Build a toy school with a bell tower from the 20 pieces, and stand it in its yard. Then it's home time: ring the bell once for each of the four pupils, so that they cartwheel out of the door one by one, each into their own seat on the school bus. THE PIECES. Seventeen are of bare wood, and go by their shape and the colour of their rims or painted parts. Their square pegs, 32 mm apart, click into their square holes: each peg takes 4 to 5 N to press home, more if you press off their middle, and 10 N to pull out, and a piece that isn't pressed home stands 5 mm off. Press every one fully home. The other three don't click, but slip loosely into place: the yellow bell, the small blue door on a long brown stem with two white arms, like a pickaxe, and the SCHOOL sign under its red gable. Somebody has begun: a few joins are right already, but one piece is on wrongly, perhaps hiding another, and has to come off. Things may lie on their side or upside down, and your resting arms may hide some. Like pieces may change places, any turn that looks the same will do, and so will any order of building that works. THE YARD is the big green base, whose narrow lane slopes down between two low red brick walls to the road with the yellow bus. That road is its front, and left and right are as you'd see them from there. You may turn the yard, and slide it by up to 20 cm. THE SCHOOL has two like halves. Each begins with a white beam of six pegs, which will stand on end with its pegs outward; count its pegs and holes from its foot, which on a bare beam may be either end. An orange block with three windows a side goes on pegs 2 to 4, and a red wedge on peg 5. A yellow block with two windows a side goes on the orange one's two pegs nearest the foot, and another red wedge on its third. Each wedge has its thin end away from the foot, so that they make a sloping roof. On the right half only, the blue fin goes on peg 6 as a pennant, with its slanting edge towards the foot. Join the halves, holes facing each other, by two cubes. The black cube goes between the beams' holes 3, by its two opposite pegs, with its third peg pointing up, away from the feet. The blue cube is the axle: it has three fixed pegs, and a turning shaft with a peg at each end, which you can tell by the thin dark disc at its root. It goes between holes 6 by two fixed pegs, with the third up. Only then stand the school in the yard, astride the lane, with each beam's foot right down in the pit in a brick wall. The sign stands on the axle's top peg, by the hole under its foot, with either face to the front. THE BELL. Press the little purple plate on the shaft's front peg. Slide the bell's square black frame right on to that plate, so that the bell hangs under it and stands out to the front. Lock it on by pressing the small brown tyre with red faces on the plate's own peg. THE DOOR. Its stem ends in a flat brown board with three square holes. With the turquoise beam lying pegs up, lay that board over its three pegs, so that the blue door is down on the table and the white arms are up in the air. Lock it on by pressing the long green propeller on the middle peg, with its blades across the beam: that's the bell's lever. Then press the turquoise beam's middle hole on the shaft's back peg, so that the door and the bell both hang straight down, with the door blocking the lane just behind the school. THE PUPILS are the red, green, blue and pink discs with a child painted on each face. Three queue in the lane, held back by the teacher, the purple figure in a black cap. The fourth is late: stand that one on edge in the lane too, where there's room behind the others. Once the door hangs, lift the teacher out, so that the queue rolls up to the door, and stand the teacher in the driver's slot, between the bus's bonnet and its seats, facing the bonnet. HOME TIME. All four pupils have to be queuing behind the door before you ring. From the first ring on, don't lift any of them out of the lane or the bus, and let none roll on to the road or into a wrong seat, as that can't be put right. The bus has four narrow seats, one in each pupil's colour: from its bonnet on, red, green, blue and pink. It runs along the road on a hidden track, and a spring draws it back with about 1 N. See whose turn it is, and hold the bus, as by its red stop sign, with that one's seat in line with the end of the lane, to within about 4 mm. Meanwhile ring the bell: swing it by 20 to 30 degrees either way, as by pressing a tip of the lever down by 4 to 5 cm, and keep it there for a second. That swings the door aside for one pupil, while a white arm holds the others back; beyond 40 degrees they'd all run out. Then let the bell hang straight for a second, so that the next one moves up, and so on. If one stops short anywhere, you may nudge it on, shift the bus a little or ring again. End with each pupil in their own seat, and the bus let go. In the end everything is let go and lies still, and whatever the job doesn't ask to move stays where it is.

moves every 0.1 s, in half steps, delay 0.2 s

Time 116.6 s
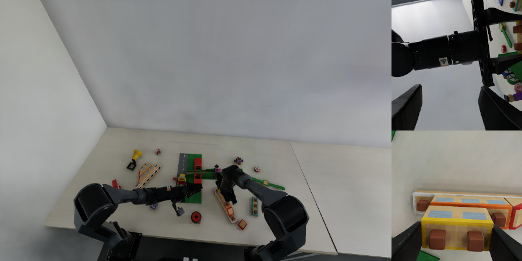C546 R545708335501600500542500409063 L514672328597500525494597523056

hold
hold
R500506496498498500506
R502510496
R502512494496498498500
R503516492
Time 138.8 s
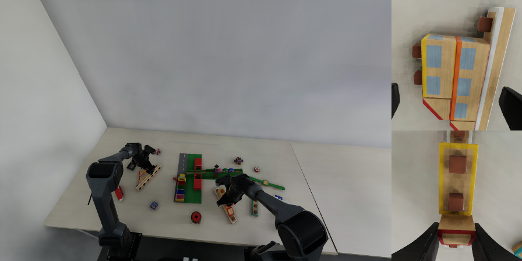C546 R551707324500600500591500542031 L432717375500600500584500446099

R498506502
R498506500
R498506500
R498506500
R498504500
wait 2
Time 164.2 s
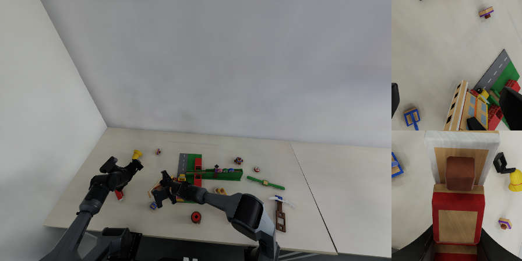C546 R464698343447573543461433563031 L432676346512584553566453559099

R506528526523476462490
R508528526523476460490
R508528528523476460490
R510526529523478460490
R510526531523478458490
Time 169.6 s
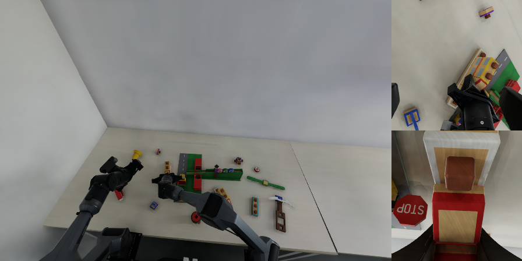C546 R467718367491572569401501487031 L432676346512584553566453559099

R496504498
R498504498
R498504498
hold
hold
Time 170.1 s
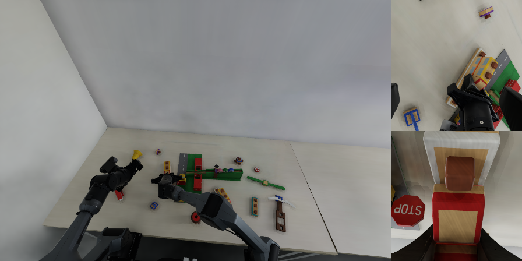C546 R467718367490572569401500486031 L432676346512584553566453559099

hold
R500502500500498500520
R500502500500498500520
R500502500500498500516
R504498500
R506498502
R504498502
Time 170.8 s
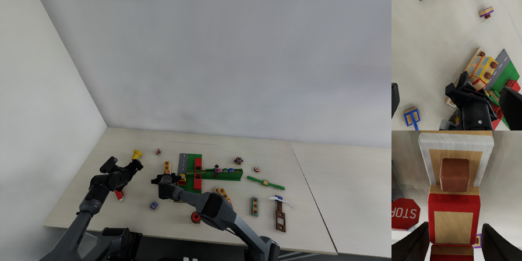C546 R466719367489572568401499484050 L432676346512584553566453559099

R502496502
R502496500
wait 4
R503480486 L510512497494500498500
R508464469 L522524492488500495500
R519448457500504500500 L533540486477498492486
R529438452498508498500 L539552481471496492486
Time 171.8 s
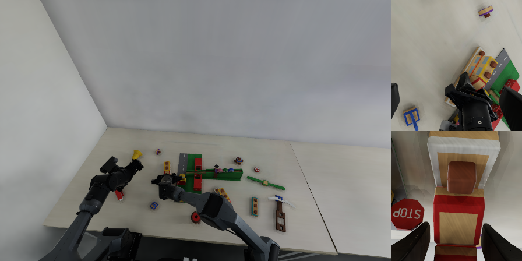C546 R467717365489572568401500484050 L434676346513584553565453559099

R532450464498508498500 L533548480472496494493
R553470486496514496500 L530548476472496498478
R575488505494520496500 L530550472470496500478
R591498518492526495500 L534554468468496500490
R600500523490530497500 L531556462466494502477
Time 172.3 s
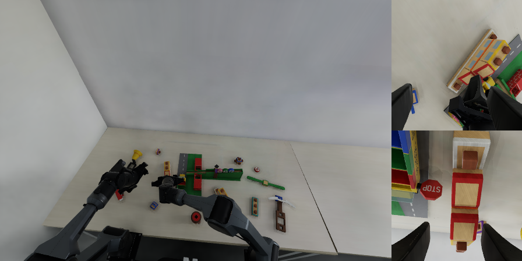C546 R473708358492573568401501487050 L442685343516591538562460568064

R602500523490530497500 L529556460466492504478
R600500519490528497500 L527554458466492506491
R599500513490528497500 L525554454467492508483
R599500509490528497500 L523554452469492512483
R601500505490528497500 L519554451469490514492
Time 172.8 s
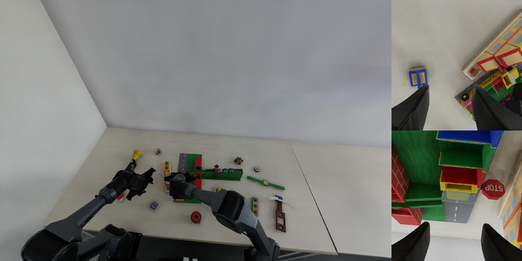C546 R492707362505577564400504504050 L449695336515597520559475577033

R593490489492522499500 L514558449471490518500
R588480476494518498500 L510562447473490520500
R574476471494514498500 L507556453477492520500
R528468466500498500500 L500552470485494515500
R487462459504484502500 L497548482491496509500
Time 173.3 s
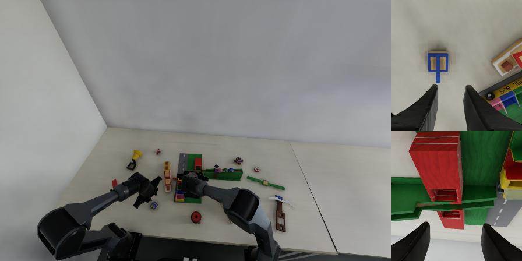C546 R509704360514579559401506515050 L454705327504600503555495583025

R467462458506478502500 L495544492496498504500
R449462458508472501500 L496530496
R449466462508472501500 L496516496
R454470467508476501500 L496508496
R462476473506480502500 L496506496
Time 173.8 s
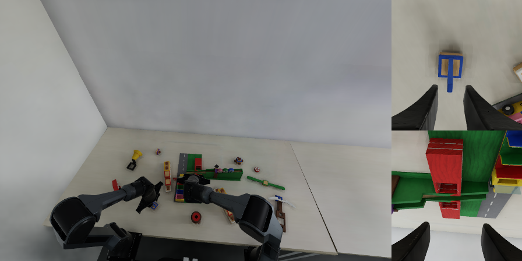C546 R504696352505577564400504503050 L454712325502600501554498584025

R468480478506482502500 L496506496
R475484480504484502500 L496506494
R479488483504488502500 L496506496
R481490487502490502500 L498504496
R483492489502490500500
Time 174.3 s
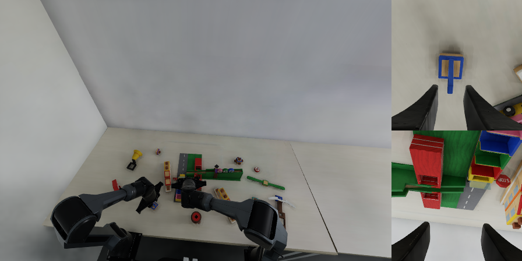C546 R498692347497574567400503492050 L453712325501600500554499584025

R483490489502490500500
R483490487502490500500
R483490489502492502500
R489494493502494502500
R494496496
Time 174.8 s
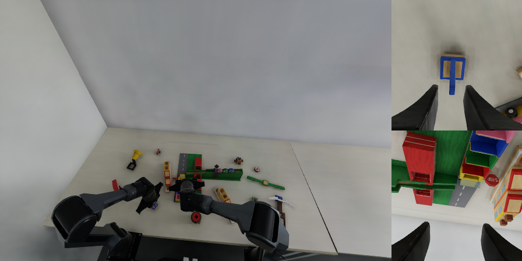C546 R495690345493573568401503487050 L453713324501600500554500584025

R496498498
R496500498
R496500498
R496500498
hold
hold
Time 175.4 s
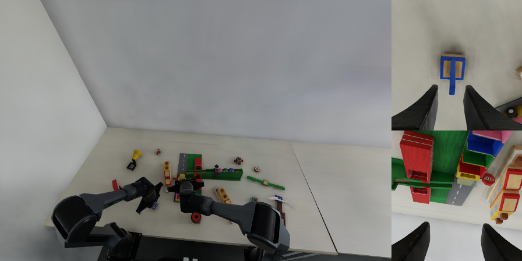C546 R495690344492573568401503485050 L453713324501600500554500584025

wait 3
L498516502
L498528502
L500526502
L502522504
L502520506
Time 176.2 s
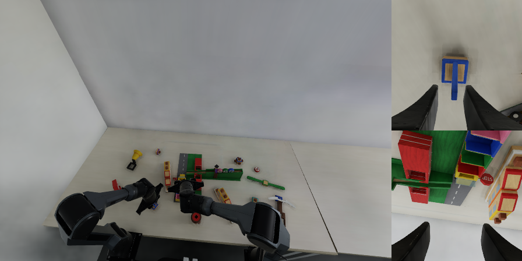C546 R494690344492573568401503485050 L453716324500600499554501584025

L500514506
L500512504
L500512504
L500514502
L500516504
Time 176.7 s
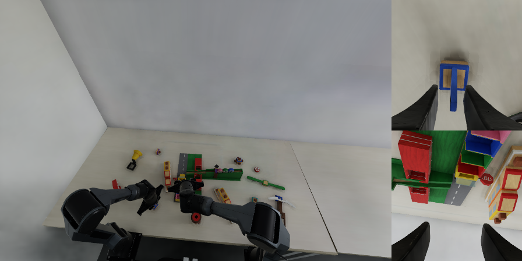C546 R494690344492573568401503485050 L453719324500600499555501584025

L500516504
L502512504
L500506504502500500475
L500502504500500500475
L500500502500500500490
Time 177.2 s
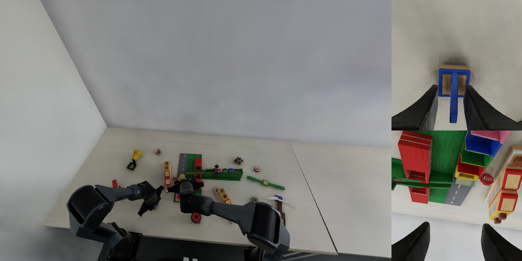C546 R494690344492573568401503485050 L453722324500600499554501584010

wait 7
R511490515500506504500 L500480502
R520478531501510508500 L500458502
R538462551501518514500 L505438512502508500496
R553450568501526518500 L509430517500518500496
R557442564503526520500 L514444523500526500496
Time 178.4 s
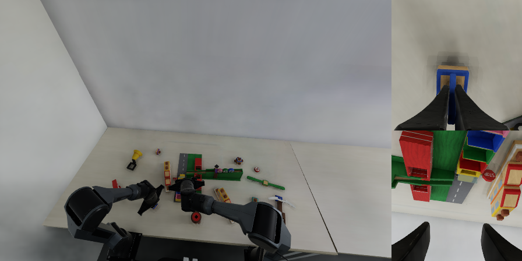C546 R497687347492572569401500489050 L454718325500600500555500583005

R556440556505524518500 L518460527500530500496
R549446545505520516500 L518474527500528500496
R539442509505510514500 L518480529500530500496
R532438478507500514500 L518484531498532500496
R526448464505496510500 L514486525498530500496
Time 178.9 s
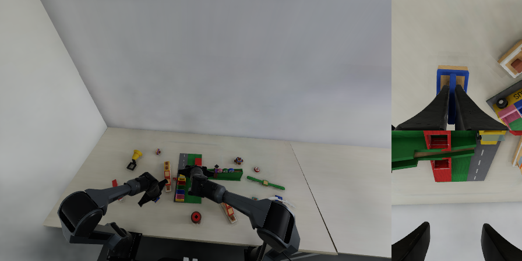C546 R508676357495569573401488504050 L457710331500600501570499571005

R512468447504488504500 L514486525498530500496
R501482430504482500500 L516488527498530500496
R497488424504478498500 L516488527500528500496
R499488424506478498500 L518488531500534500496
R503488424506478498500 L521488535500538500496
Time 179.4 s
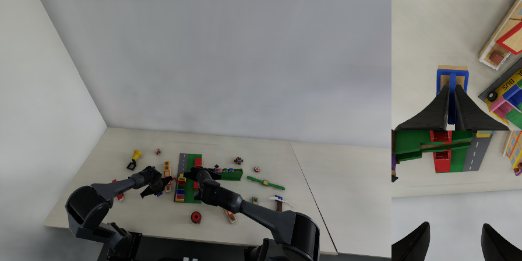C546 R511668346485565574401484494050 L461709337500600500584500554005

R504494448504484498500 L516490527500528500496
R506498475502494498500 L516492527500530500496
R506500496 L518494533500534500496
R506500502 L523500536500538500496
R506500502 L524504532500536500496
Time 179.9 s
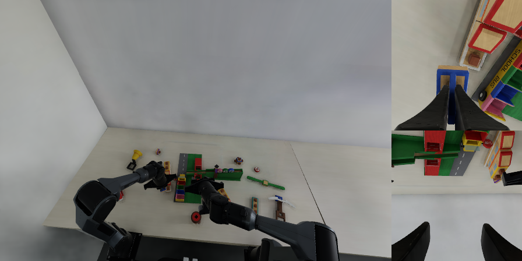C546 R510666336477563574403485483050 L464708344500600500594500533005

R506500502 L520504523500528500496
R504500502 L513508513500516498496
L510510505502508498496
L508510501
L510512501
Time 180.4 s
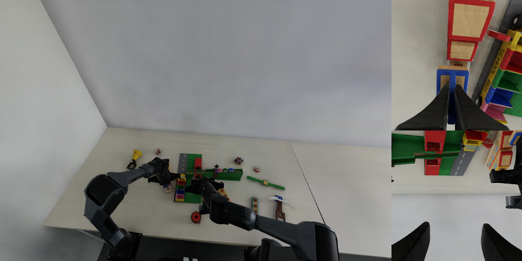C546 R510666336477563574403485483050 L467711347499600499599501516005

L508514499
L508516497
L508510497
L506506498
L504500500
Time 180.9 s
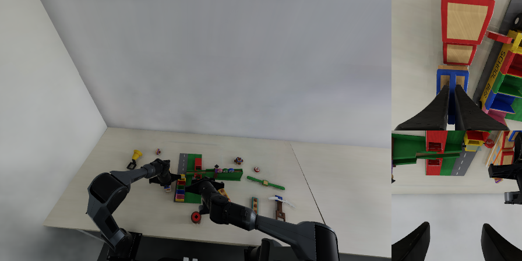C546 R511666336478563574403485483050 L468714348499600500599501515005

hold
hold
hold
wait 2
L504500498500502498496
L504502498
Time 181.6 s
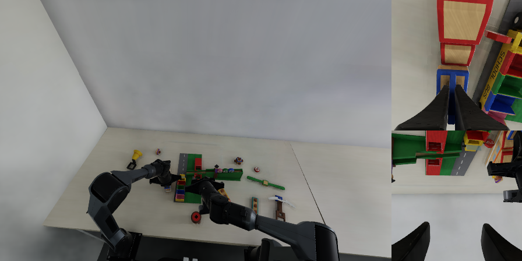C546 R511666336478563574403485483050 L469714348499600500599501515005

L504504498
L504504498
L502504498
hold
hold
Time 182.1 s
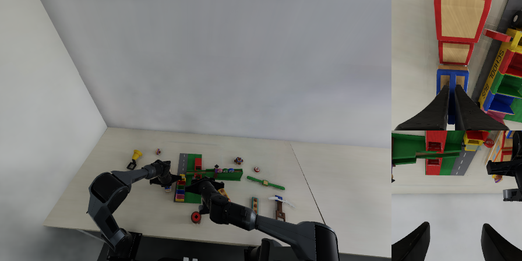C546 R511666336478563574403485483050 L469714347500600500599500515005

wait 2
L502504500
L502506500
L500508500
L500508500
L500508500
L500506500
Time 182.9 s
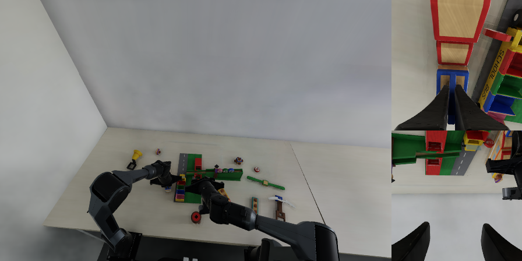C546 R511666336478563574403485483050 L469716347500600500599500515005

L500506500
L500506500
L500508500
L500508500
L500506498
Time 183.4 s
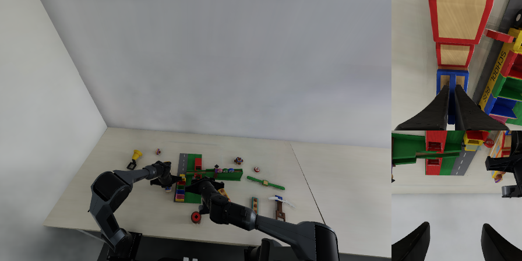C546 R511666336478563574403485483050 L469717347500600500599500515005

L500504498
L500504498
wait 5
L498506498498500500508
L498508496
L496510494496500502500
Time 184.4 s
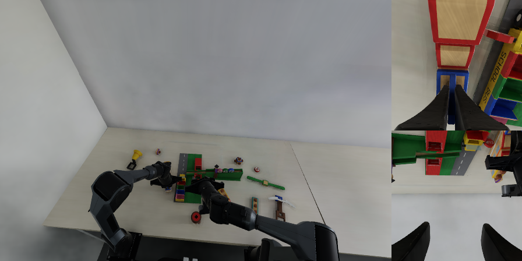C546 R511666336478563574403485483050 L469717347501600500599499515005

L495510492
L493512492
L493512490
L493512490494500502500
L491514489494500504500
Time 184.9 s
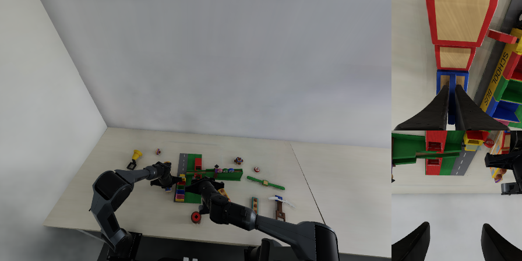C546 R511666336478563574403485483050 L469718347500600500599500515006

L491514489494500504500
L491514489494500504500
L491514489494500504500
L491514489494500502500
L493514488494500502500
L491514489494500504500
L491514489494500504500
L491514489494500504500
L491514489494500504500
L491514489494500504500
L491514489494500504500
L491514489494500502500
L491514489494500504500
L491514489494500504500
L491514489494500504500
L495510492496500502500
L498506496
L500502498500500500500
L502498502
L502500502500502500520
L502500502500502500520
L502496502502502500510
L500494502
L500494502
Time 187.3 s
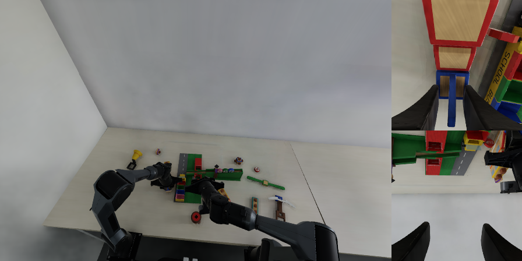C546 R511666336478563574403485483050 L469719347500600499599500514025

L500494502
L500488502
L500484502
L500486502
L498488502
L498490502
L498492502
L498492502
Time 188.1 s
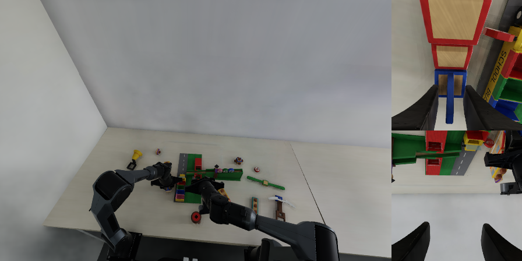C546 R511666336478563574403485483050 L470718347501600500599499513025

L498492502
L498492502
L500494502
L500496502
L500496504
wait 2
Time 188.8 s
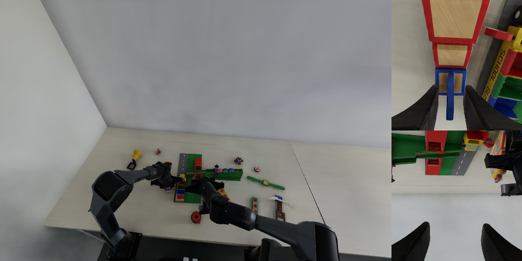C546 R511666336478563574403485483050 L470717347501600500599499513025

hold
hold
R506478498503500508500 L500476500
R510454495507500514500 L500454500
R521420488512498525500 L519434489496494496500
R531396484514498533500 L536428475494486494500
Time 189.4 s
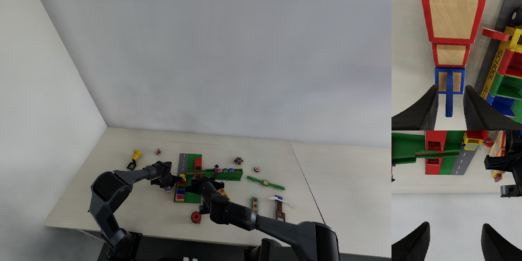C546 R511663335476562575403483483050 L470714347501600501599499513025

R537396481516498533500 L557450460489480493515
R541410481514500529500 L569474449487474491514
R541420481512500525500 L574492445485472489506
R527450486507500516500 L551498460489480493500
R527458488507500514500 L551502456488480495515
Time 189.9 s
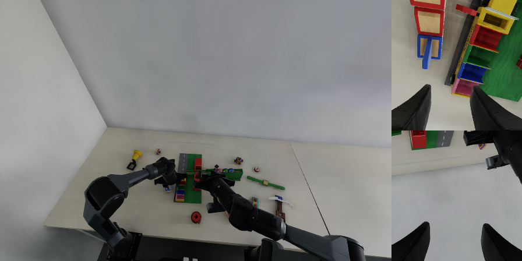C546 R518643332464547580409464480050 L481704341506600497597495524039

R527456486507500516500 L557504450486478495515
R533448484509500517500 L566506439483474493507
R525464488507500514500 L547508455486480495500
R514482495502500506500 L545510451486480497515
R506494498 L550510444484478497515
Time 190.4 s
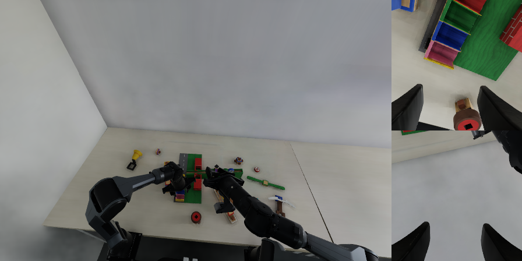C546 R523634330460538583413456478050 L492703332511599491593493537054

L559510432482474497507
L542508449486480499500
L539512451486482499500
L535516451486482501500
L535518449486482501500
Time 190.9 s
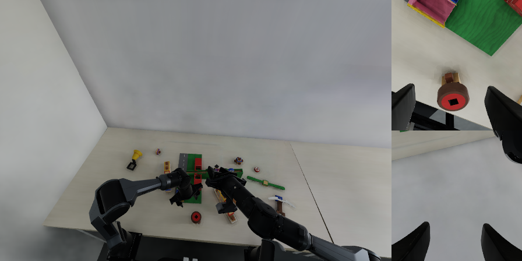C546 R524633329459538583413455478050 L500703322514598485587495549069

L533516456488484499500
L528514466490488499500
L522518476494490498500
L517522485496494498500
L515524489
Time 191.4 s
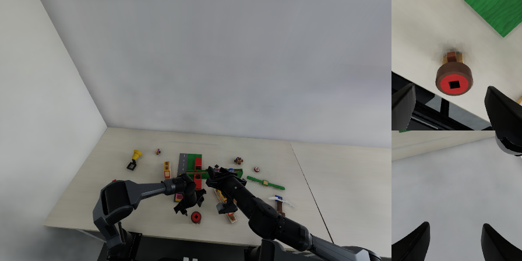C546 R524633329459538583414455478050 L505705314514597479583500556069

L511526489
L507528489498496500500
L505530488498494502500
L503530488496494502500
L503524490
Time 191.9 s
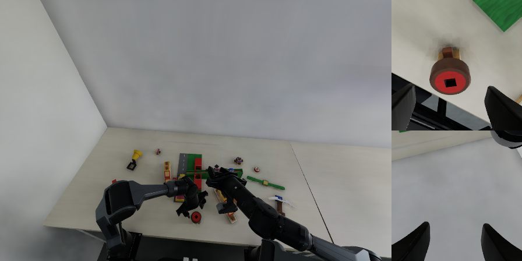C546 R524633329459538583414455478050 L507708313516597479583499556069

L501518492
L500516494
L500514494
L500514494
L500512494
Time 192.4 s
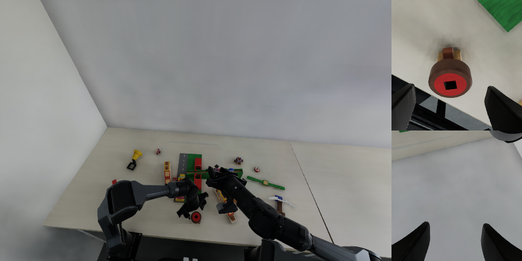C546 R524633329459538583414455478050 L508710312515597479582499557069

L500506496
hold
hold
hold
L502514498
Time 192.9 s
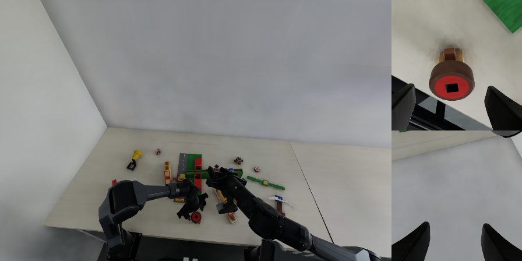C546 R524633329459538583414455478050 L508711311515596478581500558069

L504524498502500500500
L504526496
L504524496
L506518498
L504518498
L504512498
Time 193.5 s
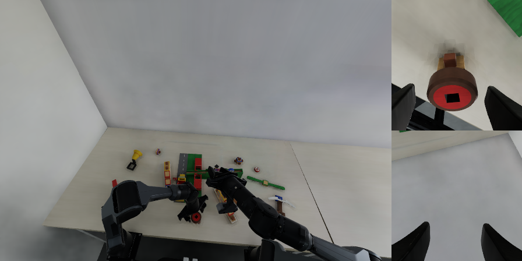C546 R524633329459538583414455478050 L508716310515597479581500559069

L502512498
L504512498
L502512498
L502506500500504498460
L500502500500504498460
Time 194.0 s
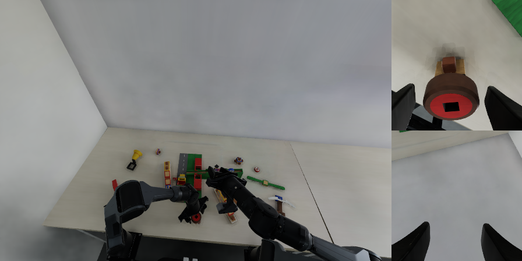C546 R524633329459538583414455478050 L509718310515597479580500560069

L500500500500504500460
L500500502502502500460
L500500502502502500460
L500500502500502500460
hold
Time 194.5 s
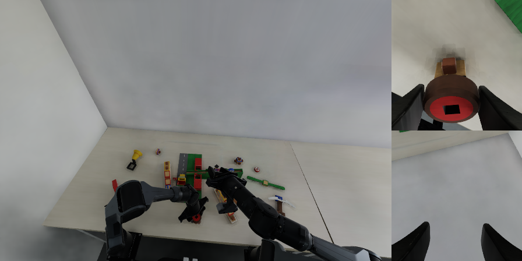C546 R524633329459538583414455478050 L509719310515596479581500559051

hold
hold
hold
R504506502494504504500 L500476500
R510514501489508509500 L500452500
R514520501481510513500 L502426504506498494490
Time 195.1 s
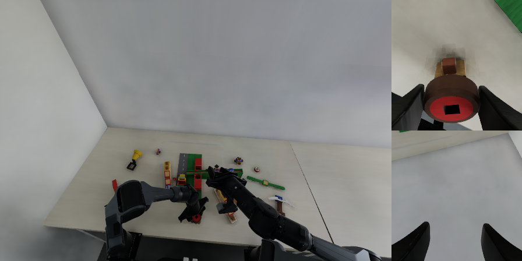C546 R524633329459538583414455478050 L509719310515596479581500558051

R516522501477512516500 L504406506509498485490
R516522499477512516500 L507408508509496483490
R514522497475514518500 L507406508512496477490
R516524495473516520500 L505404510516496471490
R514520495477514520500 L503420508514496473490
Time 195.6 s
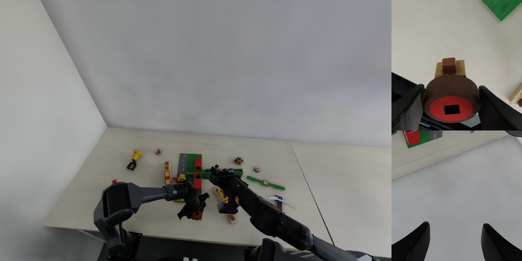C546 R527637329462546580417445492050 L510704311524596484581490558051

R514520495475514522500 L501422512516494471490
R512520493472516524500 L505418516518492467490
R508516493477512520500 L505434516514492471490
R505514492475514522500 L510430525514488469490
R507516491472516526500 L512426533513486463490
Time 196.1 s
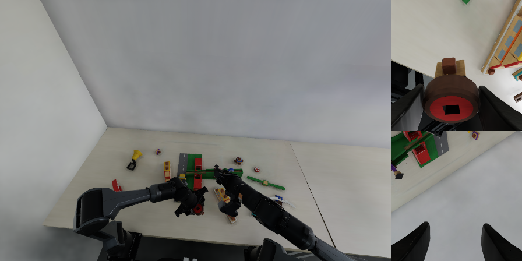C546 R530641329463554575426434512050 L511688312543590494576468557051

R503512492479512520500 L510440525510488471490
R501510490477512522500 L514438533510486469490
R501510490476514526500 L515434543512482465490
R501508492479512522500 L513444539510484469490
R497506490480512524500 L513442547510482469490
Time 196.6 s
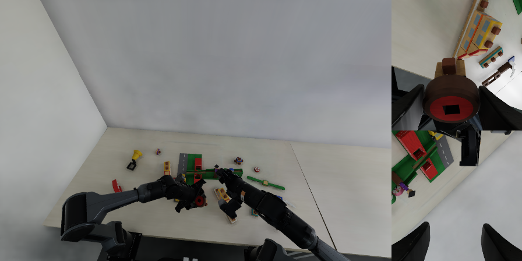C546 R532643327462560570438427529050 L513678318559581505563451560051

R497506490478514526500 L514438557510478467490
R497504492482512523500 L512446549508480471490
R493502492478514528500 L510440553510478469490
R491502493474516532500 L510432559512474465490
R488502495472518536500 L508428562515470461490
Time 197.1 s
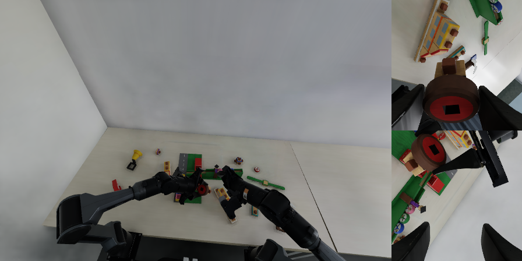C546 R532644326459563565452424544050 L516670328571569517546438564051

R484502497472516536500 L506426558519470457490
R475514510480512527500 L505436536521472456490
R469522522487508519500 L501444520519474459490
R473522522495504510500 L501456508516480469490
R483520517496504506500 L499462492514488471490
